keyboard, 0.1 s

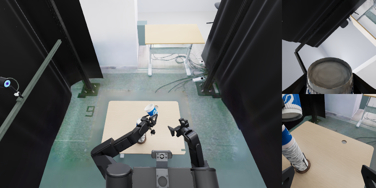R 224 994 503, -47 41 78, 86 1 51, 99. L 75 968 564, 65 -1 76, -53 70 47, 62. Camera 1416, -2 78 62, 100 2 0

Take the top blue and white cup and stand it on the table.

R> a6 r4 w2 q2 L> d8 f6 w1 i3 j3 x2
